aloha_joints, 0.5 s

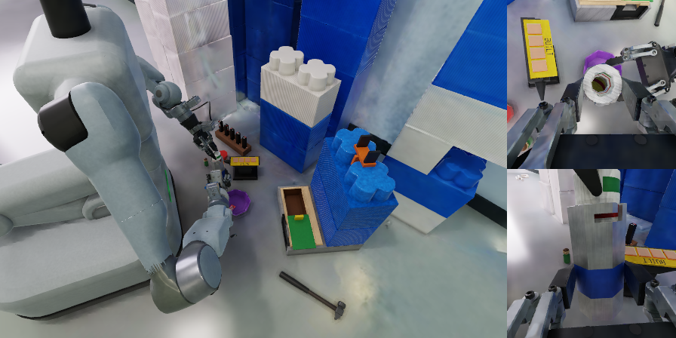R joints -43 42 -56 89 19 26 -5, 252 35 162, 24 91 -32, 97 -22 11, 52. L joints 77 -30 13 -131 -64 28 -24, 253 64 236, 39 -50 -77, -48 -83 29, 41. Camera 160 -642 1022, 21 58 -79, 94 -35 0
[1.335, -0.529, 0.225, -2.281, -1.119, 0.481, -0.427, 0.40, -0.751, 0.729, -0.981, 1.562, 0.335, 0.454, -0.087, 0.51]

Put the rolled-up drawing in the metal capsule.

[1.335, -0.529, 0.225, -2.280, -1.119, 0.481, -0.427, 0.52, -0.751, 0.728, -0.981, 1.559, 0.335, 0.453, -0.087, 0.11]
